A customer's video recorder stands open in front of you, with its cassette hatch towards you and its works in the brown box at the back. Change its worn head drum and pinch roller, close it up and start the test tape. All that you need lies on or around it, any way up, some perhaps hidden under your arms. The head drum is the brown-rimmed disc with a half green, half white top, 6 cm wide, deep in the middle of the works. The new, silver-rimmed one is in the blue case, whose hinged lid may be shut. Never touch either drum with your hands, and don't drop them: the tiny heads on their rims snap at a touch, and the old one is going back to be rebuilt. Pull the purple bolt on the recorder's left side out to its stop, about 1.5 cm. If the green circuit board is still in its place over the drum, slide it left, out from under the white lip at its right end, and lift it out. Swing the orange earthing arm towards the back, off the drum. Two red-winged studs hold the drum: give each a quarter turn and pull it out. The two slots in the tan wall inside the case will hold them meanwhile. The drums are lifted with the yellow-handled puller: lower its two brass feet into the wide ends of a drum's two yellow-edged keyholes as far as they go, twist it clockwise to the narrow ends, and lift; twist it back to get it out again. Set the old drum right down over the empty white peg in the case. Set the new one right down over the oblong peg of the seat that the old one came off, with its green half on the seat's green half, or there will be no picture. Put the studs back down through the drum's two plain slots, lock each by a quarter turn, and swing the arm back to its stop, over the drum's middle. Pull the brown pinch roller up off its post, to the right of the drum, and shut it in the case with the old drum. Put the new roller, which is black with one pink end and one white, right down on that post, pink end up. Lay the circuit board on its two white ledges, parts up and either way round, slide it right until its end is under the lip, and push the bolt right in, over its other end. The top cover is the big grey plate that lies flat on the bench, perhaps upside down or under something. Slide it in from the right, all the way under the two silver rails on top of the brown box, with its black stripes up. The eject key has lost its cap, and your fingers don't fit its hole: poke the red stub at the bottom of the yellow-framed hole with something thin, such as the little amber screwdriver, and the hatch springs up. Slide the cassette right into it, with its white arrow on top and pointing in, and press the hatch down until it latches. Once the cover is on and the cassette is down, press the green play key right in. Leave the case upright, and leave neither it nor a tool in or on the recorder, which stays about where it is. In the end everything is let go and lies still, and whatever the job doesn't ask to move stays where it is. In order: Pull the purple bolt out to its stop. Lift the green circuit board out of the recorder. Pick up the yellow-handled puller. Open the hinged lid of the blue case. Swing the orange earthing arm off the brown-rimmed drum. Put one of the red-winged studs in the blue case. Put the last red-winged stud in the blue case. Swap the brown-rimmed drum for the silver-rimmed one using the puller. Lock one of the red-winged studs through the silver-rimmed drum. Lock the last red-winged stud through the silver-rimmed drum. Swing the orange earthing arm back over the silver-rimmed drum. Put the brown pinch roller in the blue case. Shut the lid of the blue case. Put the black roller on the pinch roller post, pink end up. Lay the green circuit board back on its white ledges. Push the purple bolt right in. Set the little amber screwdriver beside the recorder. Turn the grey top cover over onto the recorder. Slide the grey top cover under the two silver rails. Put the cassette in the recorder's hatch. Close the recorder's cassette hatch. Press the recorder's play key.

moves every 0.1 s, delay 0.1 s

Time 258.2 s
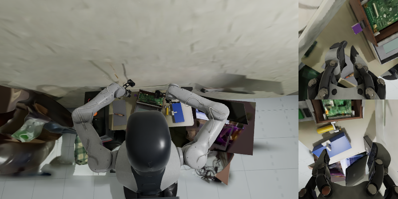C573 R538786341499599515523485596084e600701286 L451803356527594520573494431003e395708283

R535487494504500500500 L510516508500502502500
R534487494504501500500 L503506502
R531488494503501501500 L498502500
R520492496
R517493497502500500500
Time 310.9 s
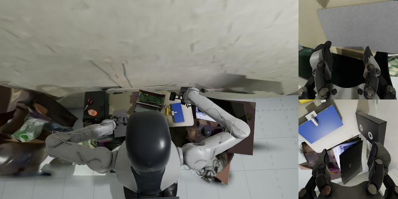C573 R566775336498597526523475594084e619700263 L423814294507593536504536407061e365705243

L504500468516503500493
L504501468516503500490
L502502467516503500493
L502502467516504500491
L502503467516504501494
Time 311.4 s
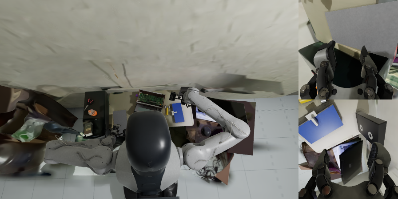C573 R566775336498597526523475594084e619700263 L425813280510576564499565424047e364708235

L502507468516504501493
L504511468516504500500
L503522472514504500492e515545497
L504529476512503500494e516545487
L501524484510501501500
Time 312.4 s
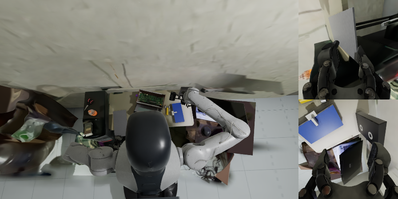C573 R566775336498597526523475594084e619700263 L427828261516546587493589455034e375737231

L500508501
L501506502502500500500
L500506502503500500500e503505484
L500506502e502504481
L497506501502499500500
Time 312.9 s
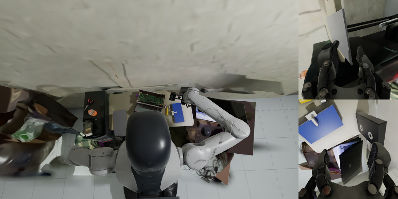C573 R566775336498597526523475594084e619700263 L428832260516544588493590457034e377740226

L498504502
L500501503
L500499504e499499493
L500499504e499499493
L498499503
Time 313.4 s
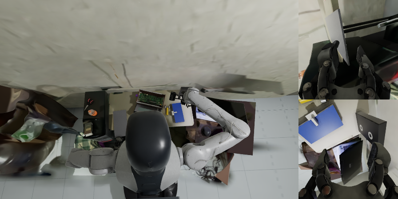C573 R566775336498597526523475594084e619700263 L427833259516543589493590458034e377741223

L499500503
L500500502
hold
hold
hold
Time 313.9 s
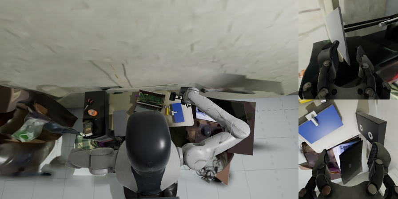C573 R566775336498597526523475594084e619700263 L427833260516542589493591458034e377741222

hold
hold
L502501508
L503503514
L504502517
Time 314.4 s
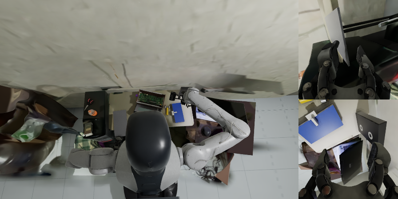C573 R566775336498597526523475594084e619700263 L427834261516543589493590458034e377741222

L504501513e501501496
L503500510e500500493
L500500507
L501500507
L502499508
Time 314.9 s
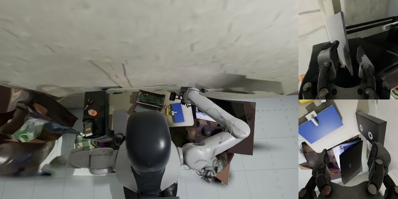C573 R566775336498597526523475594084e619700263 L428835266516543589493590458034e378741222

L502499509
L502499509
L501499506501500500466
L501499503501500500466e500500495
L501499501500500500480e500500495
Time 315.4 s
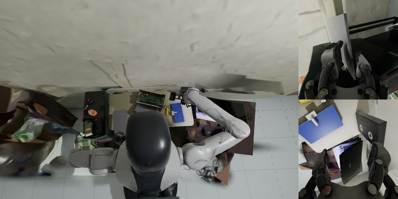C573 R566775336498597526523475594084e619700263 L429834269516542589493591459017e377741223

L500501499499499500487
L499501498499499500487
L499502498499499500487
L499501498
L499501498
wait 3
L501490501501499496490
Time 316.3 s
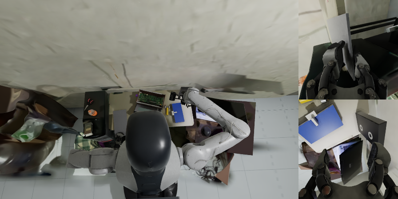C573 R566775336498597526523475594084e619700263 L429834270516542590494591459014e377741222

L502478504501498491490
L505470508503498490490
L507467512505498492489
L510464517506498494491
L511462521507499496493e493488493
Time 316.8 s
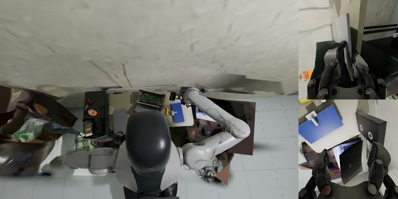C573 R566775336498597526523475594084e619700263 L430823272517537591506592461007e374736221

L514460526508500496494e495490493
L515459527508499495495
L511473519506500497500
L505488510504501498500
L502495505
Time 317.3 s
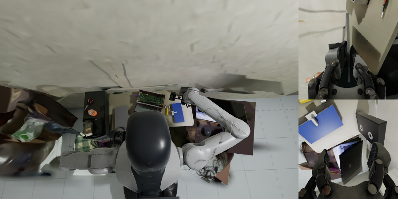C573 R566775336498597526523475594084e619700263 L435809280517529594511594469004e372732220

L502495505
L502495505
L502495505
L502496503
L501498502
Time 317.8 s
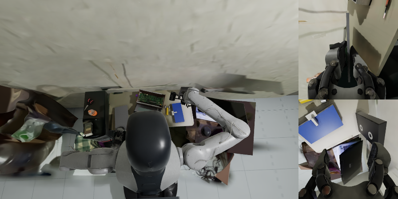C573 R566775336498597526523475594084e619700263 L436808281517527595512595471004e372732220

hold
hold
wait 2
R494504497505498500490 L505488509501500498496
R488509494510497500490 L510477518502500496496
R485513488510496501493 L513471523504501495496
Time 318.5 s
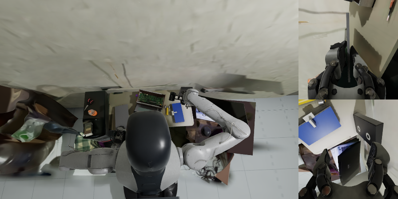C573 R564775337498595532522469593079e620700262 L437805284518526595513595472004e371731221

R491509490506497501500 L508482514503501497496
R491509490506497500489 L507482514502501497496
R488510492510497500489 L510478518501501495496
R484514487510495501493 L513471523502502493496
R491510490505497501500 L509481515502502496496e498496498
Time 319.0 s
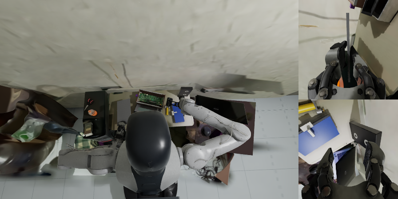C573 R558780334495588548516453587065e622703258 L442794293522520595521595475004e370729223

R491510490505497501489 L508482515501502496496e498495497
R488509493510497500489 L510480517498502493496
R485515486509496500493 L514473522499503492496
R490511489505497501500 L509481515501502495496
R490510490505497501491 L509481515500503494496
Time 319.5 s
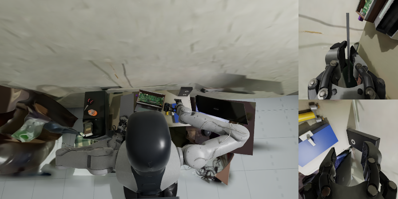C573 R553784330492579561512440579054e622706256 L448783302528518594529592474004e368725225

R488509492510496500492 L512479519496505492496
R485514487510495500495 L514471524497505491496
R489512489505497501500 L508480516499503494496
R491511488506496501494 L509481515498504493496
R490508489511495500494 L513479519494505490496
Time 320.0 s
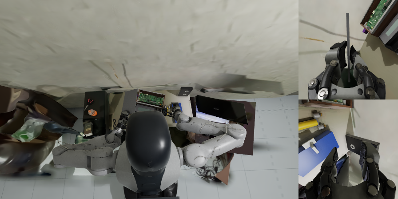C573 R548787327488568572508428569046e622710257 L453775310537519591539586466004e367721228

R491513485509496500500 L513474520496505491496
R493511484510495501493e499514496 L513474520494505491496
R497510482513494500494e500515493 L514475521490506489496
R501511485508497500500 L510478516495504492496
R505510483508497500494 L510479515494504493496e500498502
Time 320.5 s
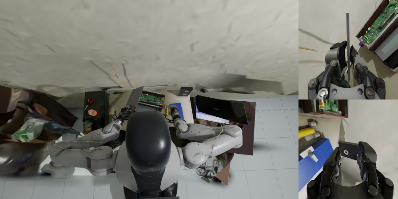C573 R544790321480549585504414551036e621715256 L459764320549524584549572451004e365716231

R506502483515494500494 L515480516488506490496
R515506477515494499492 L515473520488506488496
R520505477515495500495 L515475519488506489496
R523502476516495500500 L514478518487505491496
R524501476516494499500 L514479517486504491496
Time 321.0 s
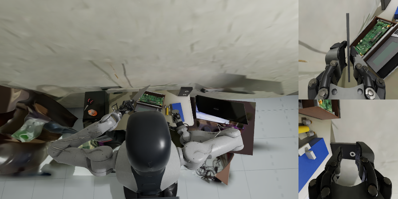C573 R549788313470522593502403524027e622718252 L467756327562533571554548431004e366716235

R526501476515495499500 L514481516485503492496
R526500477516495499500 L514483514485503492496
R515503486509497499500e502506487 L515485512485502492496
R506506495e502503488 L515488511484501493496
R502502499 L517492508483500492496
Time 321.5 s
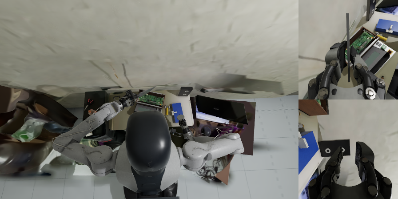C573 R558787304462499592501400500027e623721246 L474749334571543556555517418004e370720245

R502501499 L517494507484499492496
L517499505484499491496
L517501503484498491496e514517513
L516506502484497490496e514518509
L516508500484496489496
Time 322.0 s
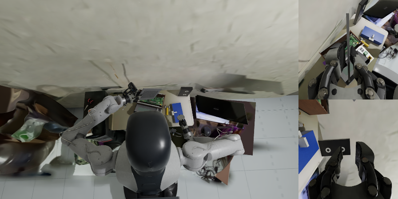C573 R558787303462500592500400500027e623721245 L482748336576547544557483420004e376727254

Re501500492 L514514499485496489496
Re502501492 L515515498486497488496
R502501499 L514518497485496488496
L514519497485496488496
L513520497485497487496
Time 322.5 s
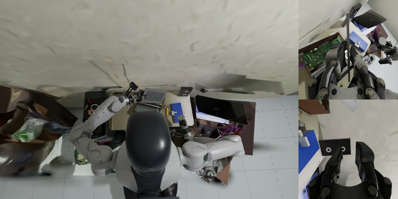C573 R558788303462500593500400500027e623721243 L489755336583541538555451433004e381735255

L512521498485497487496
L512522498485498487496
L512521497485498486496
L511522498485498487496e517522493
L510523498485499487496e518521494
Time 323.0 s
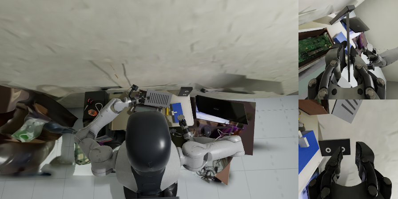C573 R558787303462500592500400500027e623722243 L495765335590530533543424452004e388743254

Re501500494 L510523499485499486496
Re501500493 L510524499485499487496
L510524499485501487496
L510524499485501487496
L509524499486501489496
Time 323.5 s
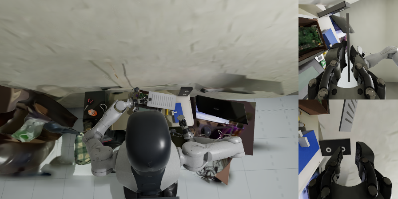C573 R558788303462500593500400500027e624722241 L500776336595516527523406475004e397751253

L509520498489502490496
L507516499491501492496
L504510499494500496496
L504507498496501496496
L504507498495501495496
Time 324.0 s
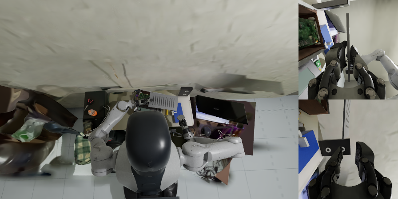C573 R558788303462500592500400500027e624722241 L503784336597507524510401490004e405755254

L504508499495501496496
L504506499496501496496
L504505499496501496496
Re501500494 L504505499496501496496
Re501500494 L503504500497500496496
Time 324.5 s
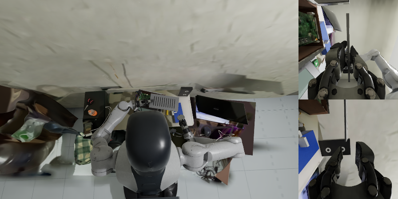C573 R558787303462500592500400500027e624722241 L504788335597502522503400498004e409757256

L502501500
hold
hold
hold
hold
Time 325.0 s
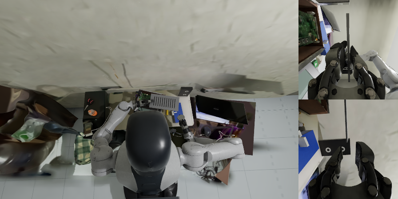C573 R558787303462500593500400500027e624722240 L505788336597501522501400500004e411757256

hold
hold
hold
R494500512
R490501521499501500500
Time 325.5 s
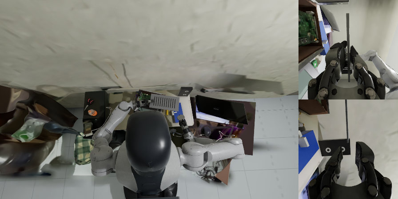C573 R558788304462501593500400501027e624722240 L505788335597500522500400500004e411757256

R490497519
R491497515
R492499515
R492498515
R493498512501500501500
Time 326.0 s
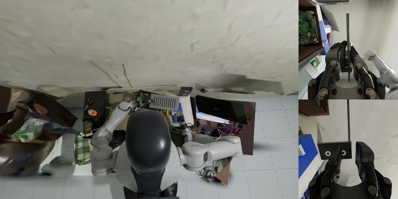C573 R555788312463501593500400501027e623724243 L505788335597500522500400500004e411757256

R494498509
R495499507
R496499507e499504497
R496499507e499504497
R497500506
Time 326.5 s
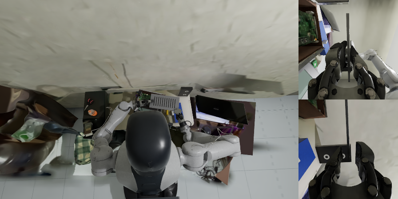C573 R553788317463500593500400501027e622726243 L505788335597500522500400500004e411757256

R496500505
R497499504500500501473
R498499502500500501473
R498499501500500501485
hold
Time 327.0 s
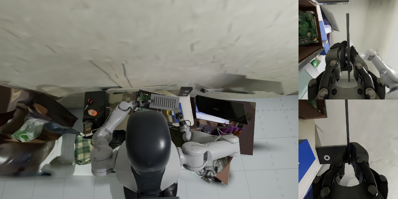C573 R552788318463501593501400501004e622727244 L505788335597500522500400500004e411757256

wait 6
L501501500500500500520
L501501500500500500520
L500501500500500500515
L498502500
L499502500
